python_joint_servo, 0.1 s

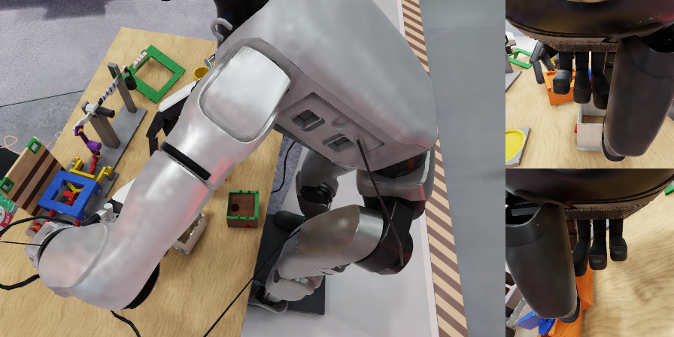R joints -22 -56 31 -8 -14 -6 -21, 164 -13 210, -18 78 -60, 98 22 0, 84, tips 10 61 195, -10 204 194, -14 79 131, -32 79 122, -51 87 115. L joints -80 75 -66 15 94 -54 62, 120 141 226, -41 16 -90, 43 90 -3, 92, tips -44 -59 179, -69 -211 177, -50 -79 119, -66 -78 108, -83 -83 96. Camera -54 359 879, 8 -48 -87, -99 -17 0
right.servo_j([-0.385, -0.973, 0.533, -0.146, -0.245, -0.106, -0.371])
right.gripper.move(0.084)
right.move_thumb(0.010, 0.061, 0.195)
right.move_index(-0.010, 0.204, 0.194)
right.move_middle(-0.014, 0.079, 0.131)
right.move_ring(-0.032, 0.079, 0.122)
right.move_little(-0.051, 0.087, 0.115)
left.servo_j([-1.402, 1.307, -1.143, 0.263, 1.648, -0.939, 1.074])
left.gripper.move(0.092)
left.move_thumb(-0.044, -0.059, 0.179)
left.move_index(-0.069, -0.211, 0.177)
left.move_middle(-0.050, -0.079, 0.119)
left.move_ring(-0.066, -0.078, 0.108)
left.move_little(-0.083, -0.083, 0.096)

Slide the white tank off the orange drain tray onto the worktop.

right.gripper.move(0.037)
right.move_index(-0.010, 0.203, 0.194)
left.servo_j([-1.407, 1.313, -1.130, 0.263, 1.614, -0.942, 1.065])
left.gripper.move(0.090)
left.move_thumb(-0.045, -0.060, 0.180)
